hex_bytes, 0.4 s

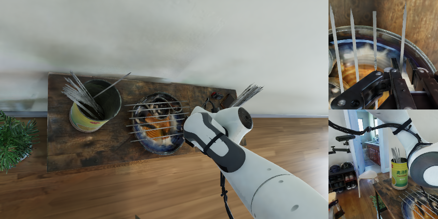R 491 714 129, 0 100 0, 19 0 -98, 19. Camera 769, 47 84 27, 87 -49 0

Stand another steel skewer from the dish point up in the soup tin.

8028027FE7F67FB7EEFF8
